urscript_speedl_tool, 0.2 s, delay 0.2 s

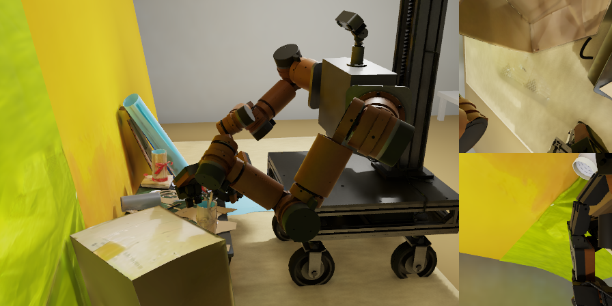R -68 716 1603, -83 -20 -53, -54 3 84, 0, tips -100 -87 134, -86 -93 125, -43 -76 99, -37 -90 42, -19 -109 36. L -41 727 1492, 54 81 -26, -79 58 19, 151, tips -95 46 167, -181 205 115, -158 229 110, -37 91 42, -19 109 34. Camera 911, 0 34 94, 100 0 0

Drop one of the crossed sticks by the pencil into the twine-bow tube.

speedl(in_tool([-0.013, -0.003, -0.001, 0.00, 0.00, 0.00]), a=5) # right
rq_move(255) # right
set_thumb([0.000, 0.000, 0.000]) # right
set_index([0.000, 0.000, 0.000]) # right
set_middle([0.000, 0.000, 0.000]) # right
set_ring([0.000, 0.000, 0.000]) # right
set_little([0.000, 0.000, 0.000]) # right
speedl(in_tool([0.000, 0.000, 0.000, 0.00, 0.00, 0.00]), a=5) # left
rq_move(2) # left
set_thumb([0.000, 0.000, 0.000]) # left
set_index([0.000, 0.000, 0.000]) # left
set_middle([0.000, 0.000, 0.000]) # left
set_ring([0.000, 0.000, 0.000]) # left
set_little([0.000, 0.000, 0.000]) # left
